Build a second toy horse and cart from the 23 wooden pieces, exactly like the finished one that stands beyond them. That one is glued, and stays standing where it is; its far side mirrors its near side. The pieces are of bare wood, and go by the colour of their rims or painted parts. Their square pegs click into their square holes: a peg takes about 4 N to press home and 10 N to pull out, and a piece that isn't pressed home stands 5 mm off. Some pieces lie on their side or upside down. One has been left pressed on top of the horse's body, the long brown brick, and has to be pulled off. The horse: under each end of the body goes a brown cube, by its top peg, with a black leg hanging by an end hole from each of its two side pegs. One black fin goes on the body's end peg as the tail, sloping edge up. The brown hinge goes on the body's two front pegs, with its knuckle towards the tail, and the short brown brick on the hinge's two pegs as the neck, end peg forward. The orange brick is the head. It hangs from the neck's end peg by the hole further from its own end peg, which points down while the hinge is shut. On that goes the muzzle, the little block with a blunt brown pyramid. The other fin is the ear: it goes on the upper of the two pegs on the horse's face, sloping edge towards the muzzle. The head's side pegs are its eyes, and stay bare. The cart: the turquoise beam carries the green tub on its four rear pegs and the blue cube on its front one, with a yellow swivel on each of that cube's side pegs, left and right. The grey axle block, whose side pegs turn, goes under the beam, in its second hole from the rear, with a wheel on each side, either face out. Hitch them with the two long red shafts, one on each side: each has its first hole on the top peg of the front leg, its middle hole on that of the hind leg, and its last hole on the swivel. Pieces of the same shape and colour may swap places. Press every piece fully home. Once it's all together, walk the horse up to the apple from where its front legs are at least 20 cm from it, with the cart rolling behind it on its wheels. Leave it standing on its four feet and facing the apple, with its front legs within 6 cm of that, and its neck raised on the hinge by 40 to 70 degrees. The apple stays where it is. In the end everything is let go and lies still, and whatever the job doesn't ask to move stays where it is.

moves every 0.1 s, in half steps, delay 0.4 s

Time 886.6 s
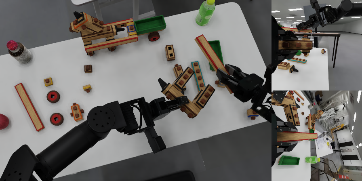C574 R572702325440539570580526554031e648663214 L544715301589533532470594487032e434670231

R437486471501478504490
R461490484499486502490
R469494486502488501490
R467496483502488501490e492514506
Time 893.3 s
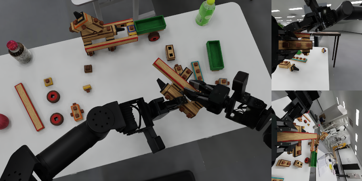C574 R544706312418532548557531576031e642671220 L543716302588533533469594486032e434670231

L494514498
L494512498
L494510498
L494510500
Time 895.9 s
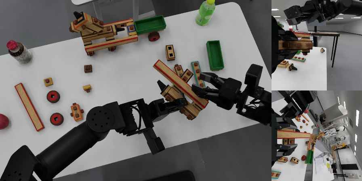C574 R551695314419533548557528577049e647662220 L542716300589533531470594484032e434670231

R546502522500504494500 L462488519490494489490
R546502520497504495500 L464486518491494487490
R556498525497504495500 L455480515486492484490
R567494536500506494500 L438486523484490483490
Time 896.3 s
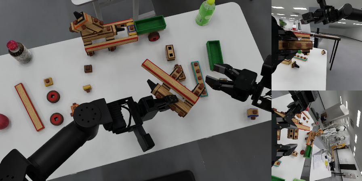C574 R563690321420534550559522578049e650657220 L532716303590529532480594472031e431669229

R544502522497504495500 L461486517490494489490
R546502522495506497500 L461488517490494489490
R555496527494506498500 L452482517486494484490
R567492536494508498500 L438488523484490483490
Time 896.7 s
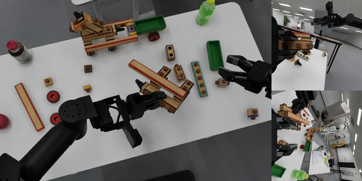C574 R572687327422535552561520577049e651654221 L522715305591525533489592462031e429669227

R546500522496506499500 L460488519492492490490
R520506509e498506499 L459488516491494487490
R506512500 L444482518482492481490
R506512500 L438490525483490485490
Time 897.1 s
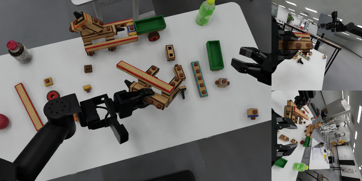C574 R581684331424536554563521575049e652652222 L514714307591521534497588453031e428669227

R507514498 L440490517484492483490
R505514497 L438484517480490480490e511516497
R505514497 L445488515483490485490
R503512497 L446480511482490483490
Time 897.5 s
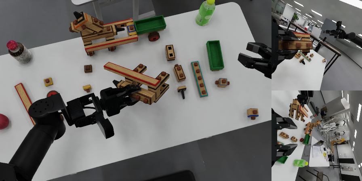C574 R584683334425536555564521574049e652651222 L501714310591517538509581443031e428670226

R502508499 L438472507476490481490
R501506498 L453480504483492487490
L460476496483492487490
L455464490474492481490
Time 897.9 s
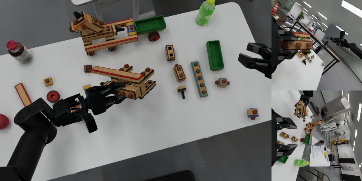C574 R585684334425537555565521573049e651652222 L490712312591512541521570432031e428671225

L445454482470490482490
L455450474469490484490
L467438467471492486490
L472434464471492486490
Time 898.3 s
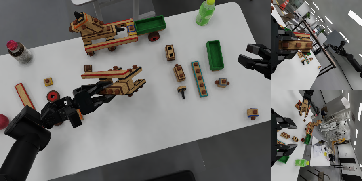C574 R585685334425537555565522573049e651652222 L480709312589511544531556423031e423669220

L486450476484496492490
L492450473485496494490
L493442463478494490490e468456442
L490442468484496492490e474462448
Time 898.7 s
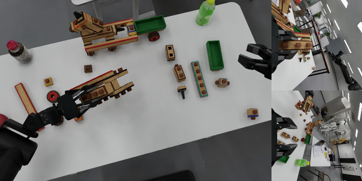C574 R585685334425537555565522573049e651652222 L471702306587514548542532415032e410661207

L494442467483496494490
L496440460477494492490
L494436466481496493490
L496436466481496493490
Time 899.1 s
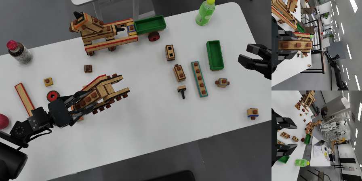C574 R585685333425537555565522573049e651652222 L468694298586517549547515413032e403651196

L497436464481496493490
L496440466485496494490
L498460483493498496490
L499466487494498498490
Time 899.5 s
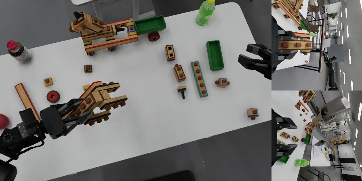C574 R585685333425537555565522573049e651652222 L466685290585522548550497413032e399643186

L500466485490498497490
L499462487493498496490
L499468489497498497490
L500472492498500499490
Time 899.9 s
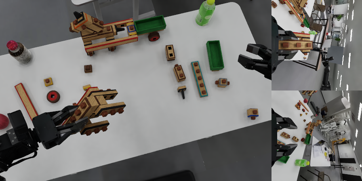C574 R585685333425537555565522573049e651652222 L465678283585525547552484416032e398636178

L500474494498500499490
L501474496499498498490
L502476494497498497490
L502478494
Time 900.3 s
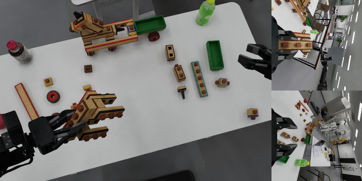C574 R585685333425537555565522573049e651652222 L465674280584527546552477418032e398633174

L501480498500500500490
L501484502
L501486504
L501488504
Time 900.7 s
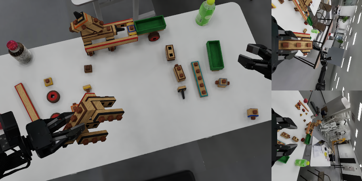C574 R585685333425537555565522573049e651652222 L464672278584528546553473419032e398632172

L501488504
L503488505
L501490504
L501494502
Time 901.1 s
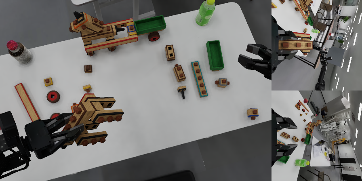C574 R585685333425537555565522573049e651652222 L464671277584529546553472420032e398631172

hold
hold
hold
L497478479486496496490
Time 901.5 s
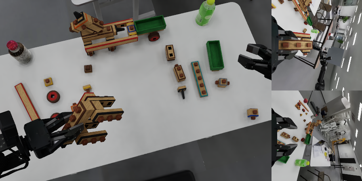C574 R585685333425537555565522573049e651652222 L464670278584528546553473419032e398631171

L495458457473492493490
L492462467482494497490
L494470474480490499490
L495472470469484498490
L498478477471482501490
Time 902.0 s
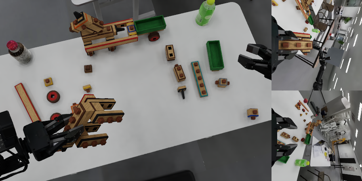C574 R585685333425537555565522573049e651652222 L464666273584530545554463424032e398629168

L499490487472478503490
L506510502474474506490
L509520513477474509490
L515538522479474511490
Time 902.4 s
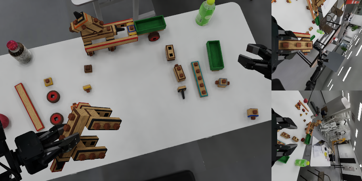C574 R585685333425537555565522573049e651652222 L464661269580536547559451436031e399626163

L517550531480472513490
L521556537484474512490
L523560539487476511490
L518548525490482508490
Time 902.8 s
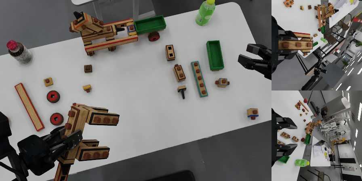C574 R585685333425537555565522573049e651652222 L464664271568549554573444460031e399625164

L519548523490482508490
L516554535489478512490
L520548526490484508490
L518548527489482510490
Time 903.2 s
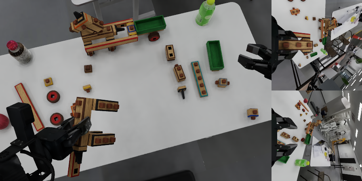C574 R585685333425537555565522573049e651652222 L468675280550562561584449482031e398630175

L516556535488476513490
L520548526490484508490
L518550527490484508490e520552559
L513556538488476513490e529562570
